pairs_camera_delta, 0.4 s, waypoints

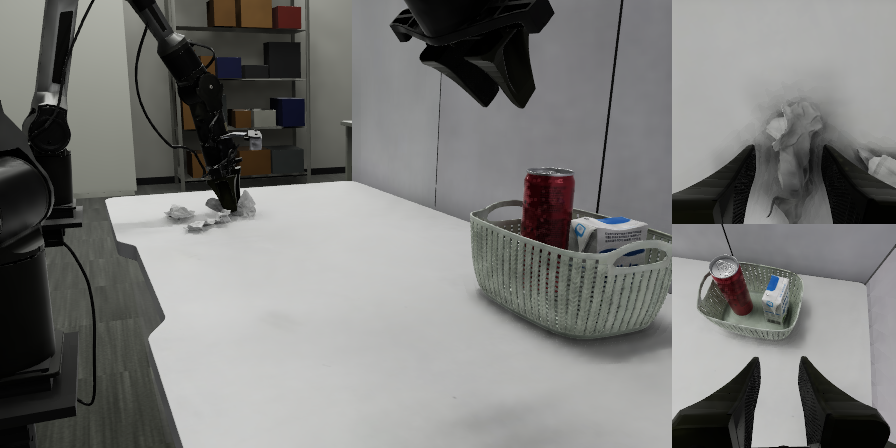R 136 -112 497, 57 62 54, 55 20 -81, 29. L -198 -40 1172, 23 95 23, 2 23 -97, 51. Camera 255, 0 -97 -23

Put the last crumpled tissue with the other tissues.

R: position x=+0 y=+0 z=+0 rotation rx=-0.1 ry=+0.0 rz=-0.1 grip=+1 | L: position x=-27 y=-69 z=-26 rotation rx=+0.1 ry=+0.0 rz=+0.5 grip=+1
